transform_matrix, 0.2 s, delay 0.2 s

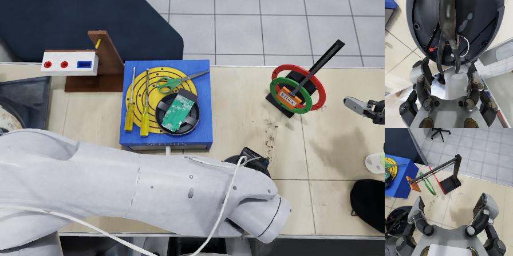R 457 -348 296, 79 22 -58, 27 -96 0, 121. L 226 -69 117, 2 -5 -100, -54 -84 3, 83. Camera 240 37 753, 28 0 -96, 1 -100 0
right matrix: 0.558 0.266 0.786 0.457 0.155 -0.964 0.216 -0.348 0.815 0.001 -0.580 0.296; gripper: 0.121
left matrix: 0.844 -0.535 0.015 0.226 -0.534 -0.844 -0.046 -0.069 0.038 0.031 -0.999 0.117; gripper: 0.083

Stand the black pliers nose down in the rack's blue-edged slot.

left matrix: 0.844 -0.535 0.016 0.227 -0.535 -0.844 -0.038 -0.068 0.034 0.024 -0.999 0.116; gripper: 0.013
